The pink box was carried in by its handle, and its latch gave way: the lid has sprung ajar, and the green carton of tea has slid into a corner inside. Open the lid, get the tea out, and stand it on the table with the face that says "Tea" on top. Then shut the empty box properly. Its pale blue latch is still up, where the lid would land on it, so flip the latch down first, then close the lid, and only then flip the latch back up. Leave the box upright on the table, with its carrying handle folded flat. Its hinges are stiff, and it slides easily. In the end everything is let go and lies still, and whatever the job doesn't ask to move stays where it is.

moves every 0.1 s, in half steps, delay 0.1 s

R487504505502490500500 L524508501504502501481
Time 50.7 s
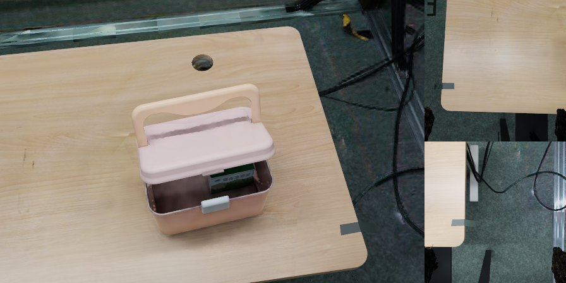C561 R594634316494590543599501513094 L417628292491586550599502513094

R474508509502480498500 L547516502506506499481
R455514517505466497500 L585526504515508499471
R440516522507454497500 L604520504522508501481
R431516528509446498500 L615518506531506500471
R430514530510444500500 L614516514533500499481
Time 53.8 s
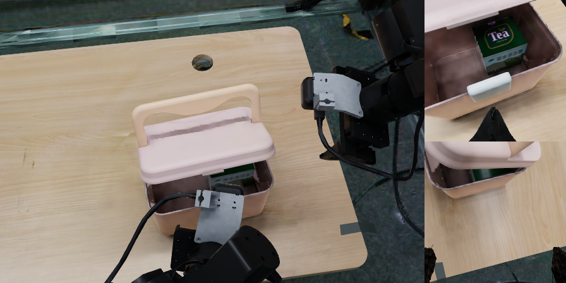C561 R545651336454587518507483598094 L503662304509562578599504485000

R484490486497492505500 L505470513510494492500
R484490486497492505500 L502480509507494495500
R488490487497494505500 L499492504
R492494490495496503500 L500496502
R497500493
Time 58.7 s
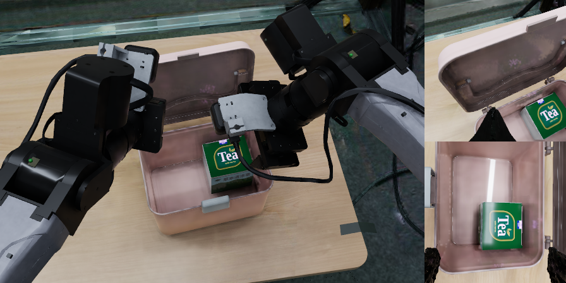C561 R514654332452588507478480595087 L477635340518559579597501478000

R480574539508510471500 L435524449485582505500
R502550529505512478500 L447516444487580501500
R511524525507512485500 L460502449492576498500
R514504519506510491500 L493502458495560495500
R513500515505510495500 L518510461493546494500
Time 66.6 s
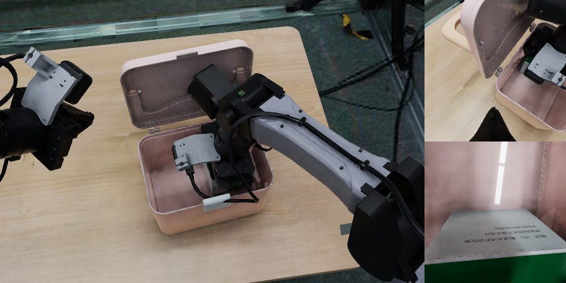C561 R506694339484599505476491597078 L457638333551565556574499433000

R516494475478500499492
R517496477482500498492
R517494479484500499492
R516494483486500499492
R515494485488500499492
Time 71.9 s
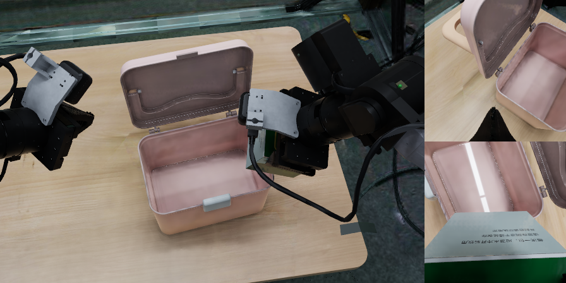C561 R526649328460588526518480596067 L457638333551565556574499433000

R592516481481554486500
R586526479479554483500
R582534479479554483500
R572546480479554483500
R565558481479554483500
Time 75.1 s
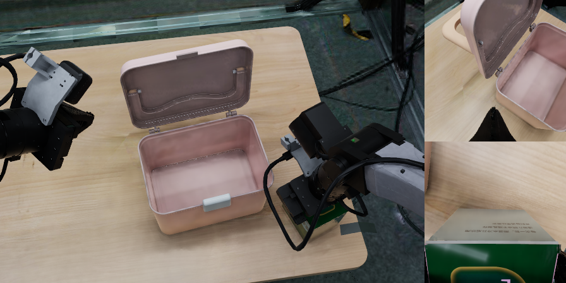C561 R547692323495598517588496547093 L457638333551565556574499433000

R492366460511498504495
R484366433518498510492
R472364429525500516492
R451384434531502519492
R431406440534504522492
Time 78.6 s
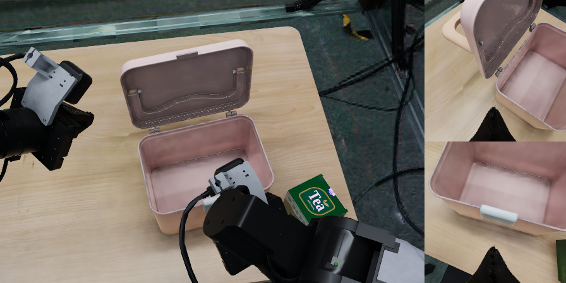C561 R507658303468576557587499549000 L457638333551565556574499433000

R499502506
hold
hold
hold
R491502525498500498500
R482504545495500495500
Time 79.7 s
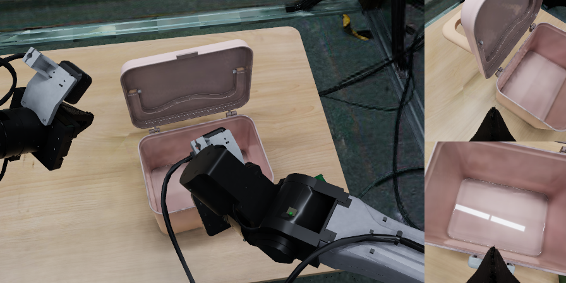C561 R502662317474578556590498544000 L457638333552564556574498433000

R489540496498490500500 L484508613519526479500
R496534481502490502500 L492506623521530476500
R498524469503490505500 L499500620526534475500
R502508464509492508500 L526494608526534475500
R499490459514492513500 L547494596524532474500
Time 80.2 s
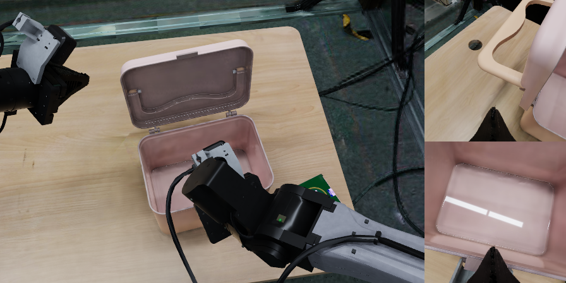C561 R503672316474579555589497546000 L452641356565553555566497425000

R502498460516494512500 L572496575519528477500
R502498472519496514500 L587500561514524481500
R496492489521500517500 L598502547510522482500
R491482504520500521500 L598502541508518483500
R485468511518500520500 L564504528503510486500
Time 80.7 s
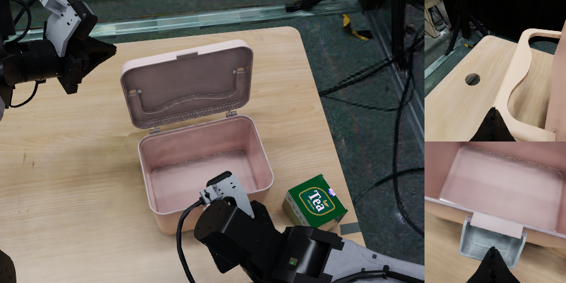C561 R505679309471575559587495549000 L463641369577540550555501416000

R486460509513500517500 L533506519498506489500
R489460506510498512500 L516504514498502491500
R491462502508498510500 L510508510495502493500
R494466501507498508500 L509512508495502495500
R496468499507498508500 L509516508495502495500
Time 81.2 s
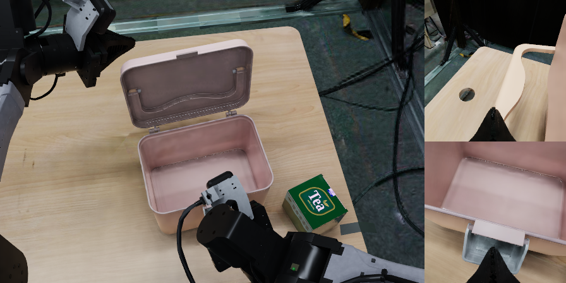C561 R504679310468571563588497548000 L469640371579536549552501415000

R496468499507498508500 L509516508495502495500
R497470497505498507500 L509516508495502495500
R497470497505498505500 L509518506493502494500
R497472497505498505500 L509518506493504496500
R497472497505498505500 L509518506493502496500
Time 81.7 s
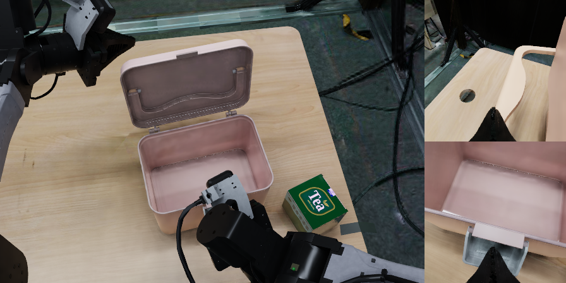C561 R504678310468570563588497547000 L469639372580535549552501415000

R497472495505496505500 L507518504493502496500
R497472495505496505500 L508516500493502496500
R497472495505496505500 L508516500493502496500
R497472495503496505500 L508516500493502496500
R497472495503496505500 L508516500495502497500
R497472495503496505500 L508516500495502497500
R497472495503496505500 L508516500495502497500
R497472495503496505500 L508518500492502498500
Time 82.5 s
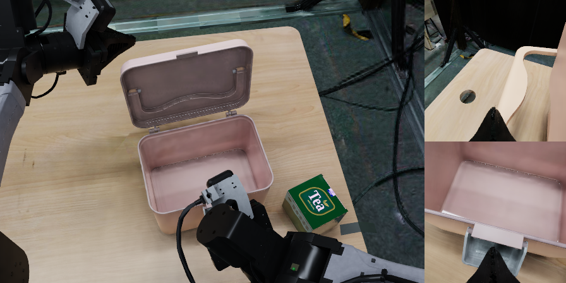C561 R504678311468570564588497547000 L469640372580535550552501415000

R497474495503496505500 L508518500492502498500
R497482495 L508518500492502498500
R497492495 L506518499492502498500
R497500495 L506518499492502498500
R497500495 L508518500492502498500
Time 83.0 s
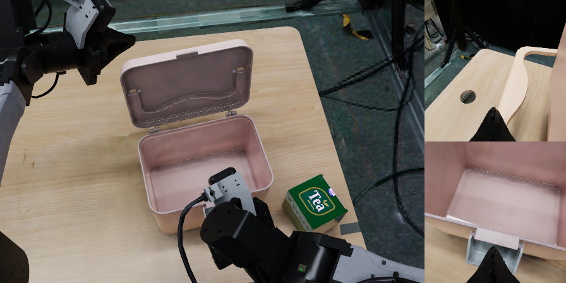C561 R504675311466568565588499547000 L469640372580534550552501415000

R497500497 L509518498492502498500
L514518483492502498500
L519518467492502498500
L526512446492502498500
L527476432
L533436419507496506500
L535420411508492510500
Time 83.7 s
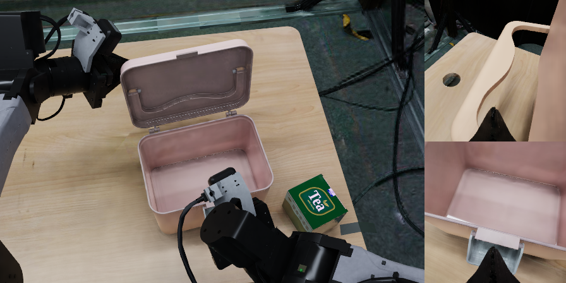C561 R504675310466568565588499547000 L471649365580539545552492415000

L532434409505488515500
L531456404498484518500
L529486404490482520500
L527506403486482519500
R503490486503500503500 L524526405482482519500
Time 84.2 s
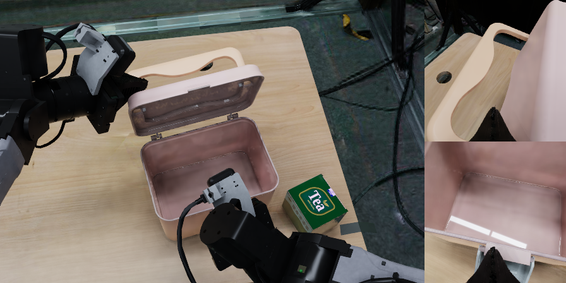C561 R504675310466568564588498548000 L477639348573545551557500418000

R507482475509500506500 L518540404480480518500
R515484458514502509500 L515554409479480520500
R524494452520504510500 L510562412479478520500
R524520464524508513500 L506566426482478519500
R521540478525512516500 L501566437485480515500
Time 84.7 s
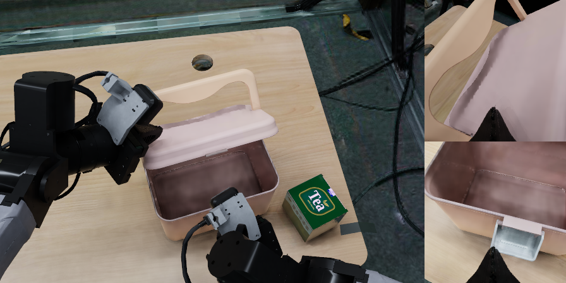C561 R504673302461564566585497553000 L482647330565557551563499422000

R512552502524514520500 L495558454491482512500
R505552517526514524500 L495550466498484510500
R496550528524512523500 L495540476503488507500
R495556525522510521500 L497532483505490505500
R496532520519508516500 L498522491507492504500
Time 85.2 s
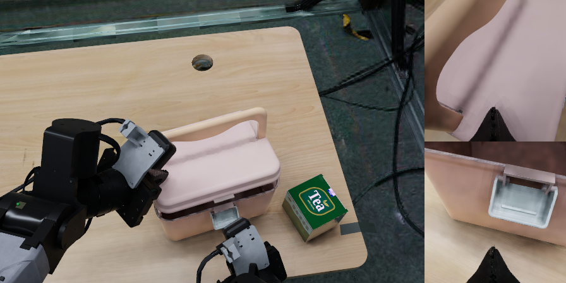C561 R507685299458554574586496551000 L483660320558565549567496426000

R497508516516506514500 L499516496508492502500
R498492512510506510500 L498514498508494502500
R502498509507506506500 L498512500508494500500
R509508506504506501500 L498510498506494501500
R509510506504506499500 L497510495503494503500
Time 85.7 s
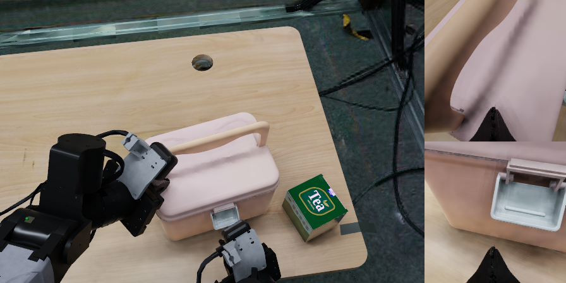C561 R505687301456547577586500550000 L483665319558564551568498427000

R511512504504506499500 L495510493499494504500
R511512504504506499500 L495510493499496504500
R511514504502506498500 L496510491497496503500
R511516504503506497500 L496510491497496503500
R513516505503506497500 L495510493499496504500
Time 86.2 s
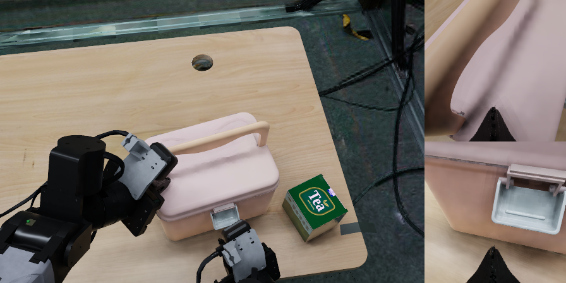C561 R505686301455545577587500550000 L484664319558562552568498427000

R513516505503506497500 L496510491497496503500
R511516504503504497500 L496510491497496503500
R511516504503504497500 L494510491497496505500
R512518502503504497500 L494510491497496505500
R514518503501506496500 L494510491497494505500
R514518503501506496500 L494510491497494503500
R514518503501506496500 L496510491497496503500
R514518503501506496500 L496510491497496505500
R514518503501506496500 L494510491497496505500
R514518503501506496500 L494510491497496505500
R512518502 L496510491497496505500
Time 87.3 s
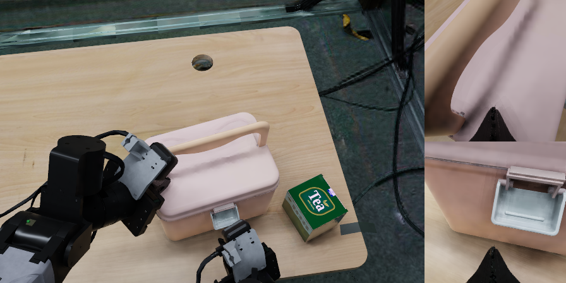C561 R505686301455545577587500550000 L484664319558562552568498427000

R510518502 L496510491499496506500
R508512502 L494510491497496505500
R504506501 L494510491497496505500
R504504501 L494510491497496505500
R504504501 L494510491497496505500
R502504500 L494510491499496506500
R504504501 L496510491497496503500
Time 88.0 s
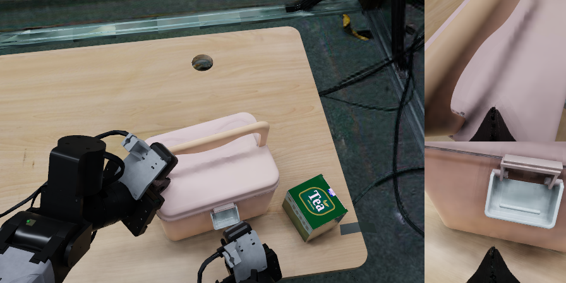C561 R506687301458546578587497549000 L484664319558563553568499427000

R502504500 L495510493497496503500
R502504500 L495510493
R502504500 L495510493
R503500517507498506500 L495514493
R503496535512494509500 L495520493
R503486544516492510500 L495524493
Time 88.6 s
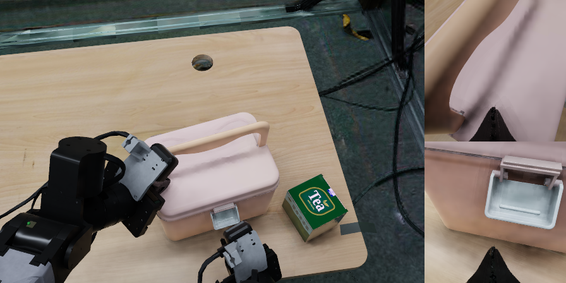C561 R506688302457544579587498549000 L483665319557562553569499427000

R498472547516490512500 L495530493
R490450529512488511500 L495530493495496503500
R488442510509488508500 L496530491493498503500
R491438494505490505500 L496530491491498504500
R494428489503492505500 L496530489489498504500
